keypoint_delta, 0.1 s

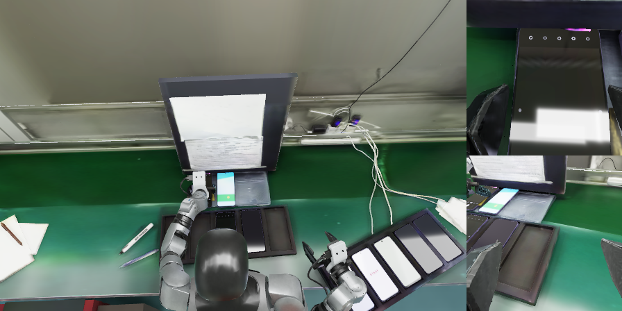R 253 915 284, -40 26 88, 91 7 40, 80. L -145 1061 556, -3 67 74, 100 -1 5, 79. Camera 1086, -1 83 56, 100 2 0

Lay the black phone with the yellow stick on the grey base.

L498490502507492507499503500
